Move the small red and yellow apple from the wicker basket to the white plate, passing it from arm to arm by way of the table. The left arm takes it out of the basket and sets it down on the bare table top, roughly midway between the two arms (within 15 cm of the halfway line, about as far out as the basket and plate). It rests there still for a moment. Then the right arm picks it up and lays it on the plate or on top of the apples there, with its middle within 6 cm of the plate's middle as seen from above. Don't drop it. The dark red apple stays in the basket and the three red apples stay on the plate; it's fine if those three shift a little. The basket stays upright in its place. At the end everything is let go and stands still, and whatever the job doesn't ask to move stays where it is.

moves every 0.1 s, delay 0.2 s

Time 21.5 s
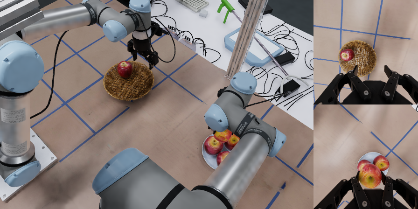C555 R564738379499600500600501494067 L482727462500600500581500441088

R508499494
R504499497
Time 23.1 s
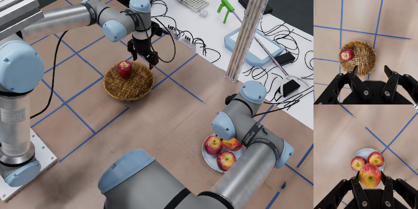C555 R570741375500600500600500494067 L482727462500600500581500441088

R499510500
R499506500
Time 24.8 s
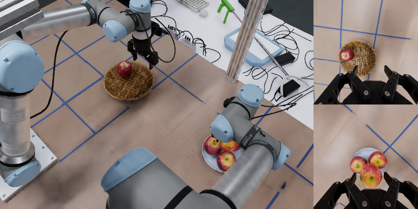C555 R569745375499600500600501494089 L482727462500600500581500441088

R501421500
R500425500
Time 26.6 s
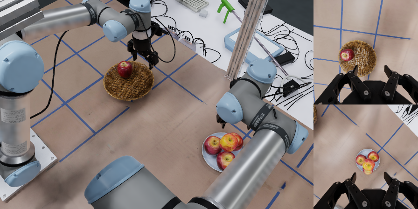C555 R569717375500600500600500494089 L482727462500600500581500441088

hold
hold
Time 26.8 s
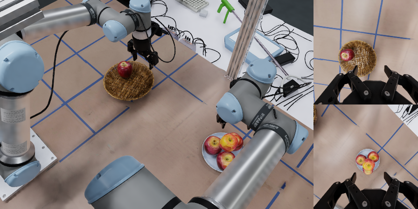C555 R569717375500600500600500494089 L482727462500600500581500441088

hold
hold
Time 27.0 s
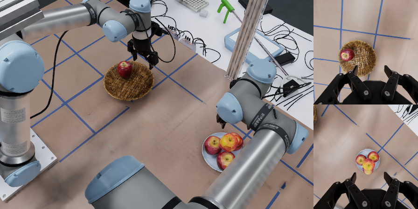C555 R569718375500600500600500494089 L482727462500600500581500441088

hold
hold
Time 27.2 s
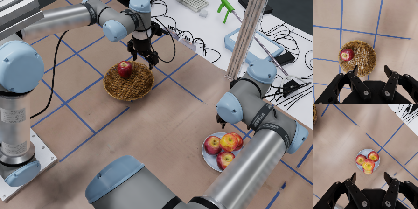C555 R569717375500600500600500494089 L482727462500600500581500441088

hold
hold
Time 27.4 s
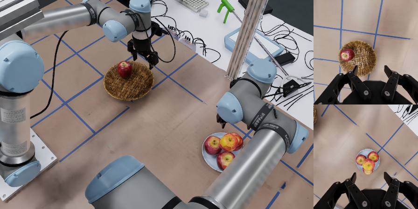C555 R569717375500600500600500494089 L482727462500600500581500441088

hold
hold
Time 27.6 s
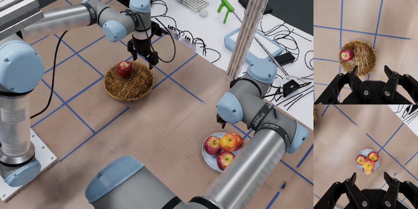C555 R569717375500600500600500494089 L482727462500600500581500441088

done
